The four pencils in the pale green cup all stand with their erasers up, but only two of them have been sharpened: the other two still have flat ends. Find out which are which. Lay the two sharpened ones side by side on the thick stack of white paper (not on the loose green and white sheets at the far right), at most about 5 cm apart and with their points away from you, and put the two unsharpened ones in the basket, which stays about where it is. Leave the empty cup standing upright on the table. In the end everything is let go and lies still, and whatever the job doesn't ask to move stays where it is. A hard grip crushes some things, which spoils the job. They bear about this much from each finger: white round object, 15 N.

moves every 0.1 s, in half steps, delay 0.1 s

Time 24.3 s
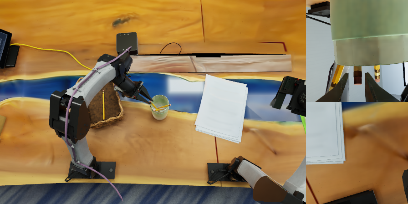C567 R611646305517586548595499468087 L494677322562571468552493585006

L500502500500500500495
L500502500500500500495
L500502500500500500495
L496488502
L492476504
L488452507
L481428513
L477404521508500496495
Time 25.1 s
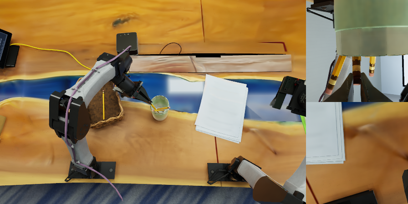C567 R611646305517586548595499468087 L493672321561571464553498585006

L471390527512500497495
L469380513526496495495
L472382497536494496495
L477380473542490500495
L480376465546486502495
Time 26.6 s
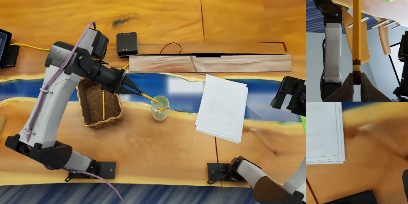C567 R611646305517586548595499468087 L487633314565576495544468584006

L500500506
L500500504
hold
hold
hold
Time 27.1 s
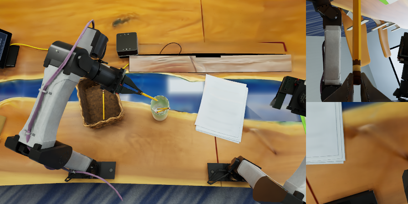C567 R611646305517586548595499468087 L487633314564576497544467584006

hold
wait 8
L514502505506502502495
L528506507514506507495
L553514513523510513495
L567522515529510517495
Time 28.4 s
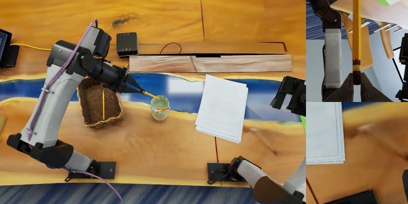C567 R611646305517586548595499468087 L492633315563578499548462579006

L575530518531510522495
L571536520531506526495
L551532519525502521495
L549536518527502521495
L555538519531502522495
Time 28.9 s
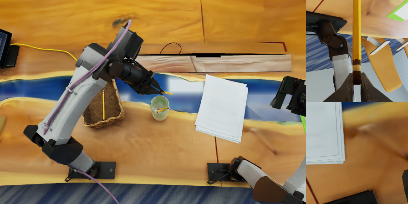C567 R611646305517586548595499468087 L507638318555583510559453565006

L551534515529502519495
L551542513529502521495
L553544517531502524495
L551542515529502521495
L551548515531502522495
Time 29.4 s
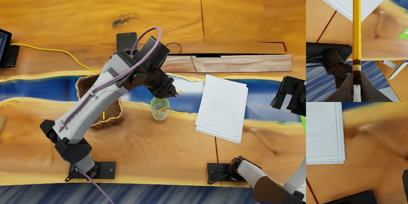C567 R611646305517586548595499468087 L521646318547586521569450552006

L553548515533502522495
L547546512531504522495
L550552510533504524495
L551552513537504524495
L550544508535504524495
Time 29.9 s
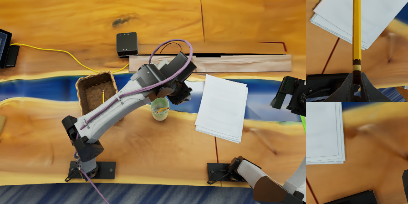C567 R611646305517586548595499468087 L533656318539586535577449540006

L550548506535504524495
L550550510539504524495
L546546510537504522495
L546550506537504524495
L546550506539504522495
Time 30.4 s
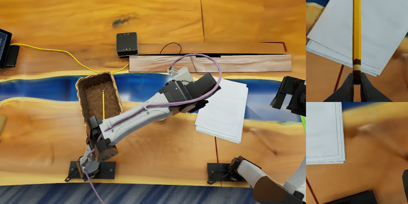C567 R611646305517586548595499468087 L545667317530582548585454526006

L542546506537504520495
L540552502539504524495
L542554502541504524495
L540550504539502522495
L536554500539502524495
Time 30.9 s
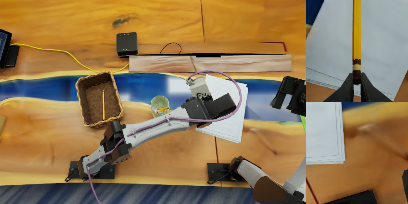C567 R611646305517586548595499468087 L557679314525574563591459512006

L536554502541502522495
L532546504539502520495
L528552499539502524495
L528554499541502524495
L524550501539500522495
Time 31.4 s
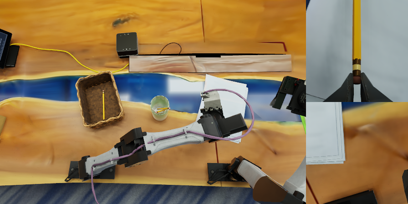C567 R611646305517586548595499468087 L566691313520562576594467502006

L514550499537500524495
L510538502533498520495
L506528504531498518495
L504522504527498513495
L502518502523498513495
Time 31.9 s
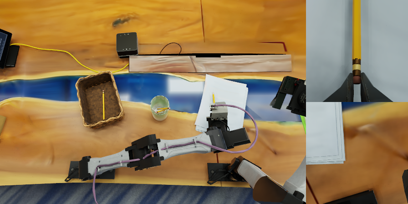C567 R611646305517586548595499468087 L570701312516551585597476495006

L498516502519498513495
L498516502517498513495
L498516500517498511495
L498514498516498509495
L498514498516500509495
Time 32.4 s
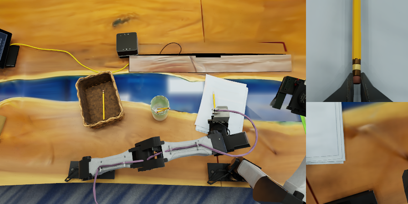C567 R611646305517586548595499468087 L571705312514546588598481494006

L496514498513500511495
L490516498511498513495
L486518497509498512495
L490514496508498510514
L492506496508498508514
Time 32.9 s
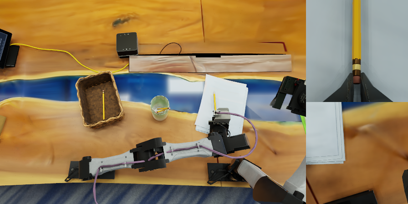C567 R611646305517586548595499468087 L572706312514543589598482493008

L492504496508498506511
L494504496506500506500
L494502498
L496504502
L496506502
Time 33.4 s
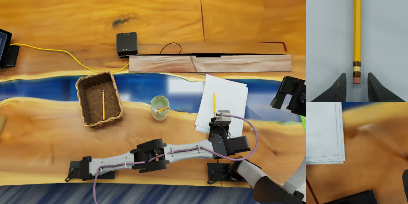C567 R611646305517586548595499468087 L571706311513540591599485493018

L498506502
L496508500
L496506500
L498504500
hold
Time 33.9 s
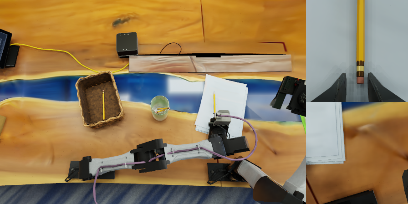C567 R611646305517586548595499468087 L570707311512540591599486493018

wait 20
L502480500500500496500
L504460500500500492500
L502432502493502486500
L498404506483504481500
L488382509469506474500
L479372519459504470500
L462386532453502470505
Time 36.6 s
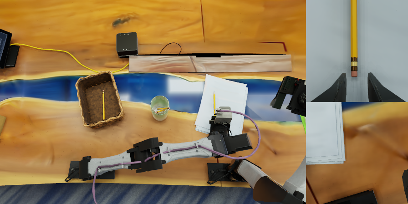C567 R611646305517586548595499468087 L569695311518551584598480491018

L456408532449504471505
L449426526447506473500
L445434517447508473500
L437436511445508473500
L431436511445508473500
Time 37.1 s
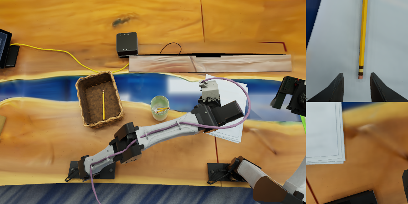C567 R611646305517586548595499468087 L558681319527572564594465500023

L430436507447508473500
L430440503449508473500
L448454493461508478500
L446458489461508478505
L437460487459508478505
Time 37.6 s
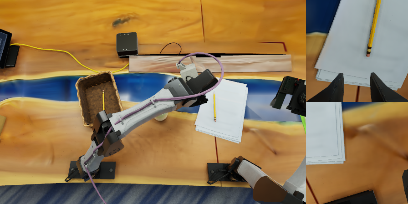C567 R611646305517586548595499468087 L545673324537583542589455511025

L440460489465506480500
L434452493467504478500
L429452484465506478500
L435458481467508480500
L433456483467508478500
